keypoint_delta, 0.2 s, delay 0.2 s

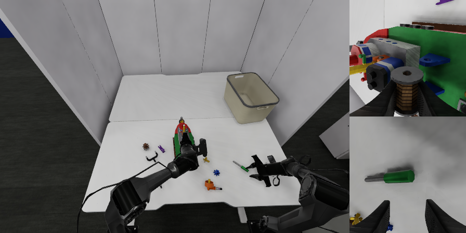R 400 877 330, -43 87 24, 33 41 -85, 40. L 38 728 419, -4 70 71, 10 71 -69, 22. Camera 929, -2 76 65, 100 3 0

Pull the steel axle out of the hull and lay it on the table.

R514505487529494536448474519 L501501500497483515501515484
